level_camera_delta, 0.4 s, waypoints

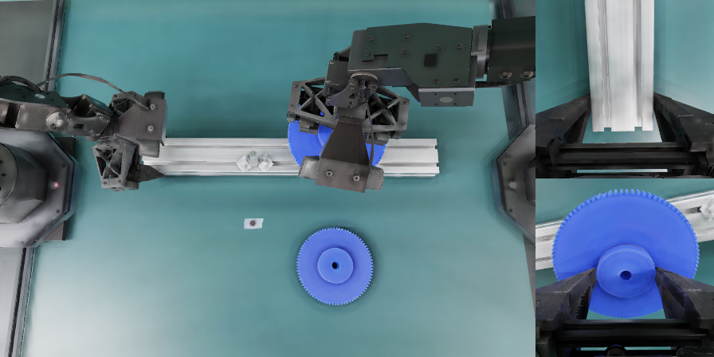R 84 576 208, -1 100 1, -98 -1 18, 60. L -215 657 198, 39 92 -2, -2 -1 -100, 60. Camera 682, -4 97 23, 100 4 0

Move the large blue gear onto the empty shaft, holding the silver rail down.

R497480501500500501459 L500500500500500500459
